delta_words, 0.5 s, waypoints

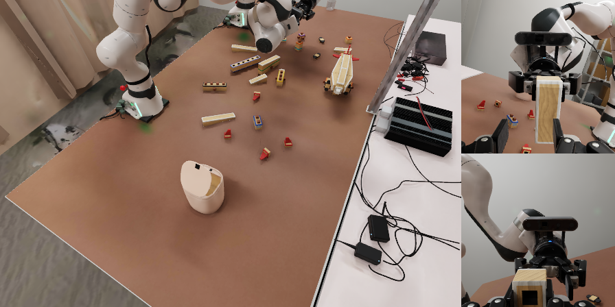R 274 535 1277, 46 1 89, 85 28 -45, 32. L 311 566 1322, -49 0 -87, -83 -31 47, 49. Camera 848, -3 78 62, 100 3 0

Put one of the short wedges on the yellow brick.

R right 19 near 1 tipaway 1 cw 2 close 32 L left 2 down 1 away 3 tipaway 0 close 1
